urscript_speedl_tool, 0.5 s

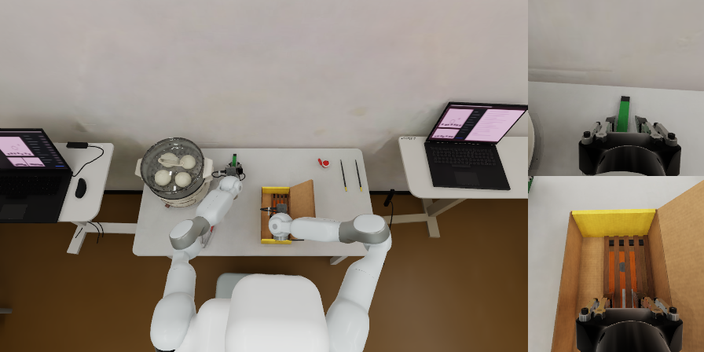R 76 1390 444, 1 91 42, 100 0 -1, 37. L -158 1390 742, -5 61 79, 100 -1 7, 36. Camera 1413, 0 90 43, 100 0 0

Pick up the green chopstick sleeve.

speedl(in_tool([0.000, 0.000, 0.000, 0.00, 0.00, 0.00]), a=5) # right
rq_move(152) # right
speedl(in_tool([0.003, 0.001, 0.024, 0.00, 0.00, 0.00]), a=5) # left
rq_move(151) # left
